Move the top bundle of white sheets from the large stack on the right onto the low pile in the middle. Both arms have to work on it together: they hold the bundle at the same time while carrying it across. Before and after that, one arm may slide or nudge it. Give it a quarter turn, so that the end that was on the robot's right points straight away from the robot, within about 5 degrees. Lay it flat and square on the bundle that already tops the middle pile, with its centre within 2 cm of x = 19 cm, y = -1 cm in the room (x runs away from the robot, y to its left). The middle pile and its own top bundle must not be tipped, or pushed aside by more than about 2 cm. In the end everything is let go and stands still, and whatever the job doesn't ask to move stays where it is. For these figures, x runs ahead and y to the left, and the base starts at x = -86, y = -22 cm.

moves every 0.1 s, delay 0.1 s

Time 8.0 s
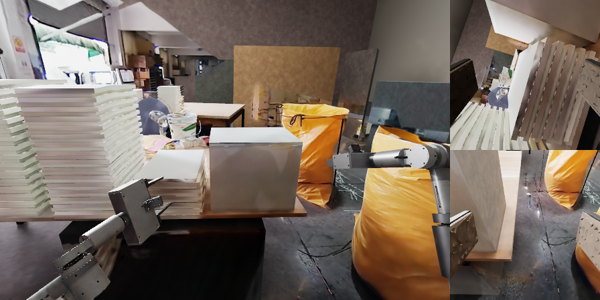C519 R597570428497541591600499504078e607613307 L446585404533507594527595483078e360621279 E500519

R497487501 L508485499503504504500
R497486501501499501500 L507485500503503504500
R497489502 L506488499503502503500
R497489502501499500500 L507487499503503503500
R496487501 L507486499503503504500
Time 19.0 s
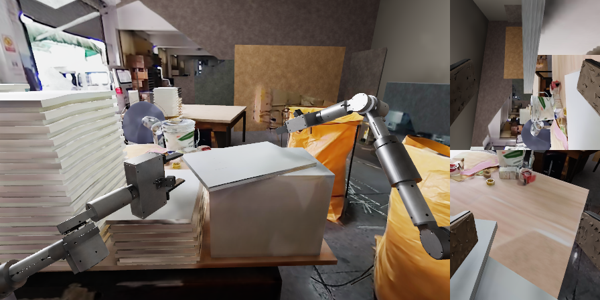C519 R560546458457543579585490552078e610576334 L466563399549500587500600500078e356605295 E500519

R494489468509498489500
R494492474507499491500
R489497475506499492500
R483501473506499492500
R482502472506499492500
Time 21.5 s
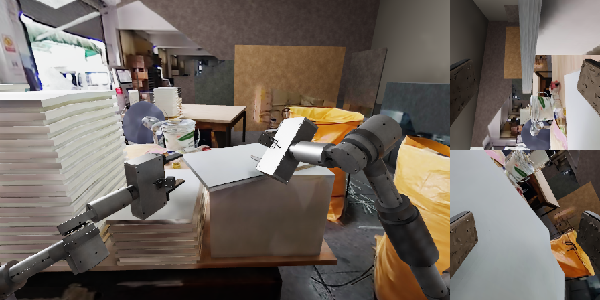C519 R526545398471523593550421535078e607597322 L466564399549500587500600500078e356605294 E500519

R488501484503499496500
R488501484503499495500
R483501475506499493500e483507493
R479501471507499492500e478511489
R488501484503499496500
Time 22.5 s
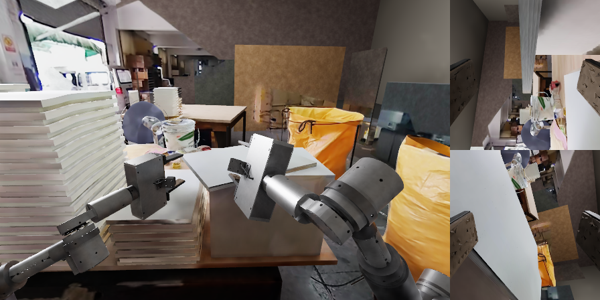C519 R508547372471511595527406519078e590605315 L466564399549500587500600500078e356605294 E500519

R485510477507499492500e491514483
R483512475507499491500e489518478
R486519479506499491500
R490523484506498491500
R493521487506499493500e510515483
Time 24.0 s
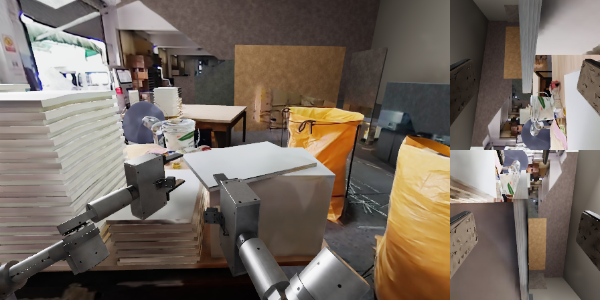C519 R496563362469500595501400501078e592616302 L466564399549500587500600500078e356605294 E500519

R498503503501500499500e501503494
R499501502e500503494
hold
hold
hold
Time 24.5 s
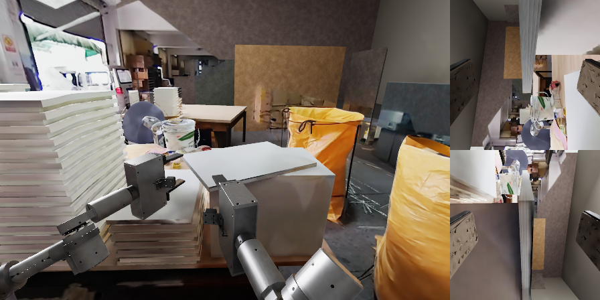C519 R495564363469500595501400500078e592617301 L466564399549500587500600500078e357605295 E500519

R499499505500500500485 L503500506500500500484
R498499511500500500485 L506500511500499500484
R499499512500501500495 L506500511500499500495
R499499511 L506500509
R499499508 L504500507
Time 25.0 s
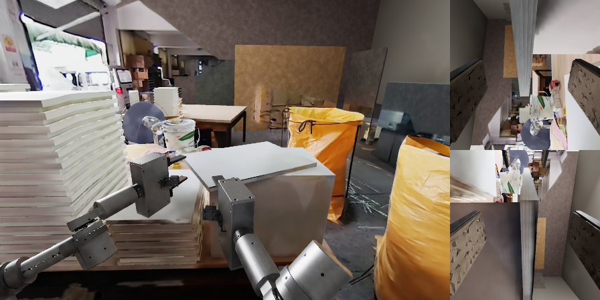C519 R495565366470500595500400500064e592617302 L467565403548501588500600499063e359605296 E500519

R498499507500500500486e496502495 L504499506500500499487
R497499508500500500487e495503494 L505500507500500499487
R498500507 L505500507
R498500507 L504499506
R498499506 L503499506
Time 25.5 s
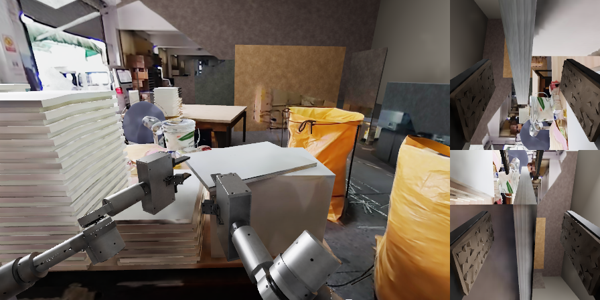C519 R494564371470500595500400500052e591617301 L470565407548500588500600499050e362605299 E500519

R499499505 L503499505
R499500505 L503499504
R499500504500500500488e496503494 L502499504500500500488
R499499504500500500488e495503493 L502500504500500500488
R499500504 L502500504
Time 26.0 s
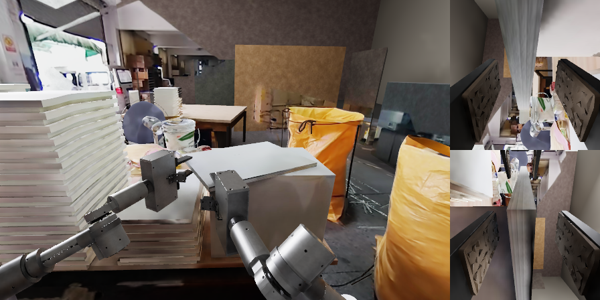C519 R493563374470499595501400500043e590617301 L471565410548500588500600500040e363604301 E500519

R498500504 L502499504
R498500504 L503499503
R499500504 L503499504
R499499504 L502500504
R499499504 L502500504
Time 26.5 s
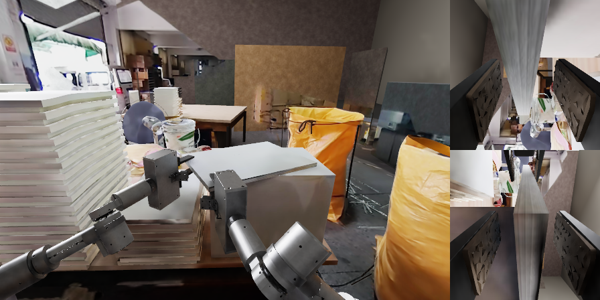C519 R493564376470500595500400500041e590617301 L472565412548500588500600500039e365604302 E500519

R498499505e496502495 L502500504
R498500505e495503494 L503499503
R499500502 L502499502
R500500500500500500460 L500499501500500500461
R500499500500500500460 L500500500500500500461
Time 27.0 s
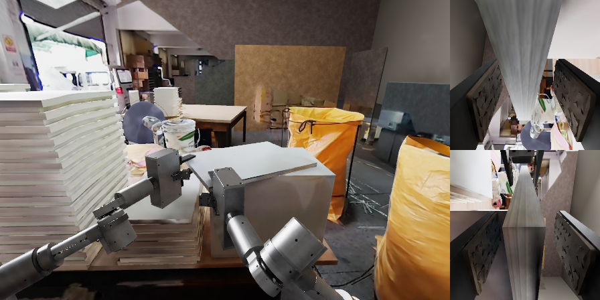C519 R492564378470500595501400500031e588617300 L473564414548500588501600500029e366604303 E500519

R500500500500500500480 L501498500500500501480
R500500500500500500487 L500500500500500500487
R500499500500500500487 L500500500500500500487
R500499500500500500487 L501500500500500500487
hold
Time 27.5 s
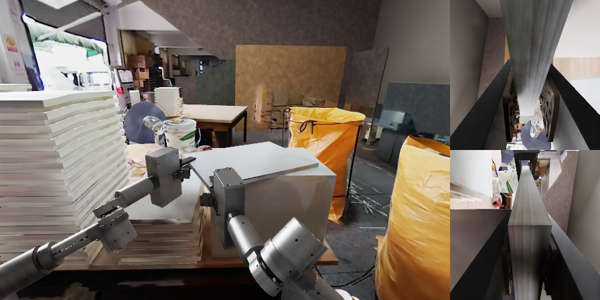C519 R492564378470500596500400500014e588617300 L473564414548500588501600500014e366604304 E500519

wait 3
R500494500501500498490 L499494499
R499488500501499497490 L498488499501500498490
R499485500501499497490 L498485499502499497490
R499484499502499497490 L498485499502499497490
R499484499502499497490e494499499 L499485499501499496490
R499484499502499497490e493500497 L499486499501499497490
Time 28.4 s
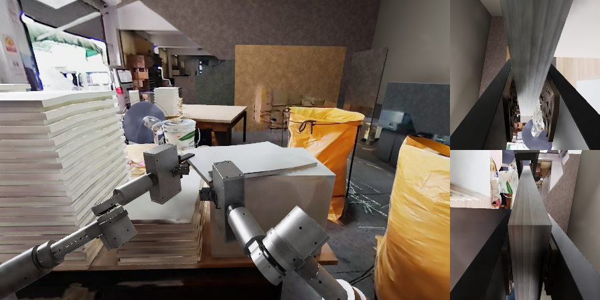C519 R492560378469501595496400500014e587615303 L472560414547497588504600501014e367604304 E500519

R499488499502499498490 L499488498501499498490
R499488499502499497490 L498488499502499497490
R499485499502498497490 L499486499502499497490
R499484500503498497490e493499498 L499485498501499497490
R499483499503499496490e490500495 L499485498501499497490
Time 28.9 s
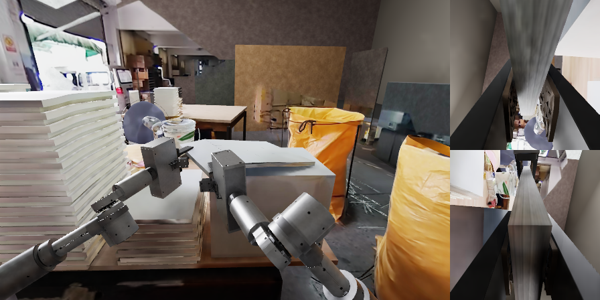C519 R492553378467500594492400497014e584613304 L471553413544493589508600504014e370605305 E500519

R499484498502499496490 L499485499502500496490
R499484499502499496490 L498485499502500496490
R499487500502499497490 L499488499501499497490
R499487499503498498490e493501494 L498488497501498497490
R498485498503497497490e492502493 L496487496501497497490
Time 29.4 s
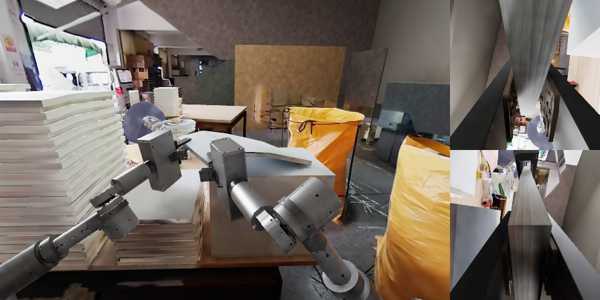C519 R491546378465499594487401495014e581612305 L470547413542488590513599507014e372606305 E500519

R498486498502497497490 L495486496501497497490
R498485499502497496490 L495486496502497497490
R498485499503496496490 L495486496502497497490
R498485498503496497490e494500497 L495486496501497497490
R499489499502498497490e489502491 L497489497501498497490
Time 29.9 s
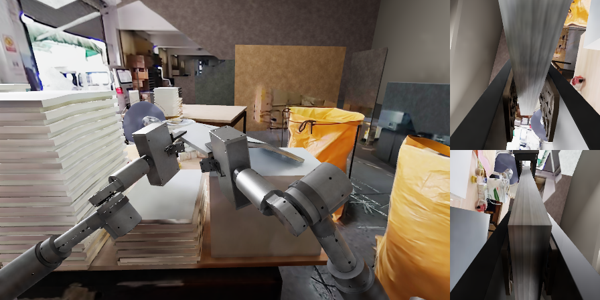C519 R491539378459498591484402491014e580611305 L467540411536484592516598510013e376607305 E500519

R498493498502496498490 L495493495501497498490
R497493498502493498490 L490494493501494498490
R497494498501493498490 L489494492501493498490
R497494498502493498490e502502498 L490495492500493498490
R497493498502493498490e502503496 L490495492500494498490
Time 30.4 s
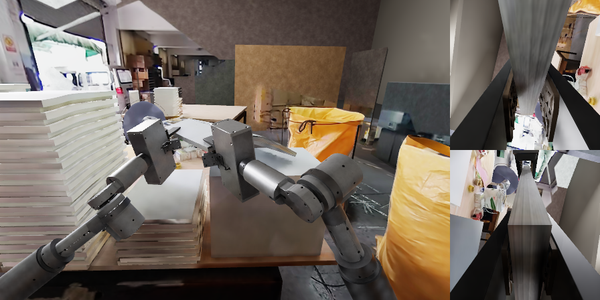C519 R489536377450498587483402488014e580611305 L463537408526482595517598514013e380609305 E500519

R498496499501496498490 L494496495500497499490
R498498499502496499490 L494498494500496499490
R496498499502493499490 L490498492501493499490
R496498499501492498490 L489498491501493499490
R496497498501493499490e505501499 L490499491500493499490
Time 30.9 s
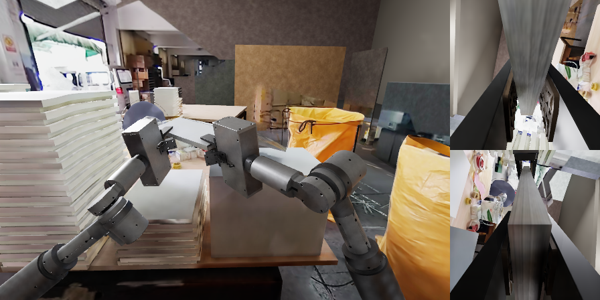C519 R488535377441498581484402486014e583612305 L458536404515482597516597516013e384611304 E500519

R497498499502493499490e504502497 L490498491500493499490
R496499499502493499490 L490498491500493499490
R495498499502493499490 L490498491500493499490
R495498499502492499490 L490498491501493499490
R495498499502492499490 L490498490501493499490
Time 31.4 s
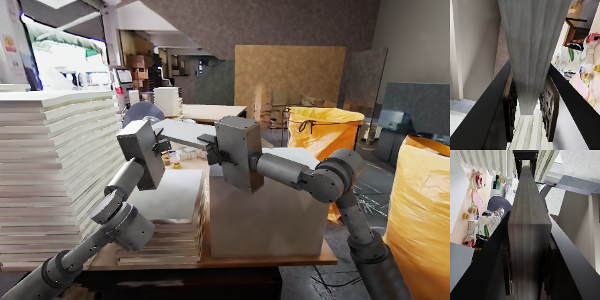C519 R485535376430498572487402484014e588612306 L452536399501482598513597518013e389613303 E500519

R496498499501493499490 L490499490500493499490
R495498499501493499490e505497504 L490498491500493499490
R494498499502493499490e505498503 L490498490501493499490
R494498499502493499490 L490498490501493499490
R494498499502493499490 L491498490500493499490
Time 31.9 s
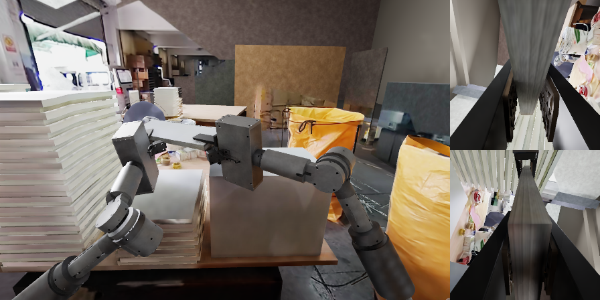C519 R482535376421498561489402482014e593610309 L446536394487482597510597520013e393613303 E500519

R495498499502493499490 L491498490500494499490
R494498499502492499490 L491498490501494499490
R493498499502492499490 L490499490501493499490
R494498499502493500490e501497503 L490498490501493499490
R494498499502493500490e499497502 L491498490501493499490
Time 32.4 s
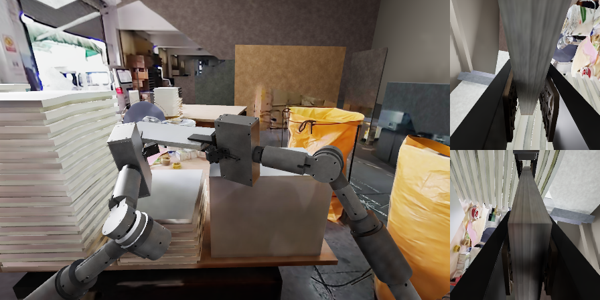C519 R479535376413498549491402481014e598607313 L440536388474482595507598521013e397614303 E500519

R493499499502493499490 L492498490501493499490
R493498500502493499490 L491498489501493499490
R493498499502492500490 L491499489501493499490
R492499499502492500490 L491499490501493499490
R492500499502493499490 L491499489501493499490
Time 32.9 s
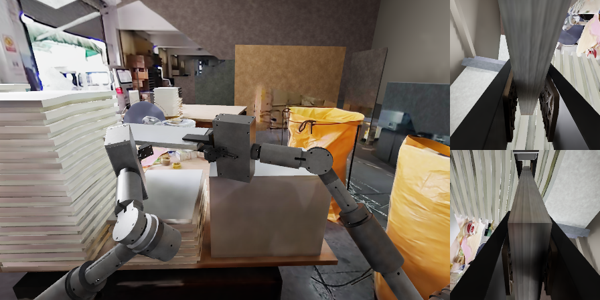C519 R475535376407497536495402479014e598605316 L435536383461481590504597522013e401614303 E500519

R493499499502493499490e490498501 L492499490501493499490
R493502499502493500490e488501498 L493502491501494499490
R492506499502493500490 L493505491501494499490
R493507499501494500490 L493506491501494499490
R493506499501494500490 L493506491501494499490
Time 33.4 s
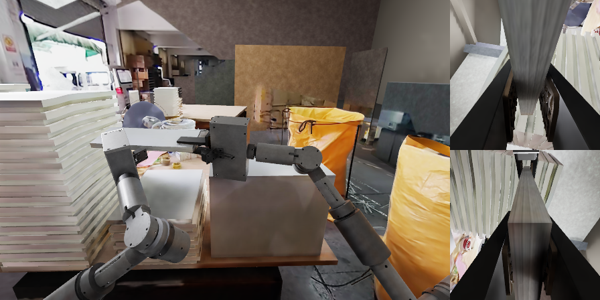C519 R471538376403497524497402479014e595604316 L431538377449481584501597522013e404614303 E500519

R492506499502493500490 L493507491501494499490
R493506499502494500490 L494505492501495499490
R496508499502497500490 L496507496
R499511499 L499511499
R499513500e495508491 L500513500
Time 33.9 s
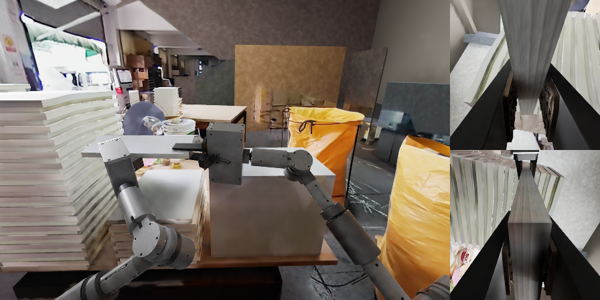C519 R468542376401497516500402479014e593604316 L428543374442482580499598522013e404615301 E500519

R499513500e494507492 L500513500
R499513499502499499490 L499512499501499499490
R499513500 L499512499
R499512500 L500512500
R499507500 L500507500
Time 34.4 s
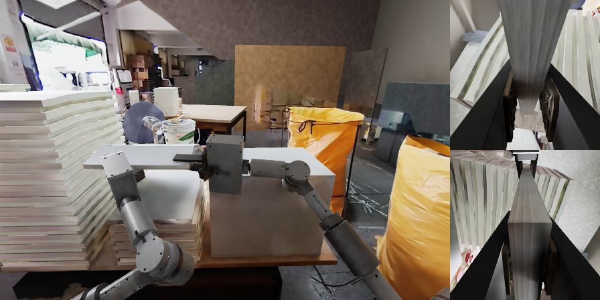C519 R468550376401498515499402479014e592607312 L427550374442482579499598522013e401618297 E500519

R500507500 L500507500
R500511500 L500511500
R500513500 L500512501
R500513500 L500512501
R500513500 L501512500
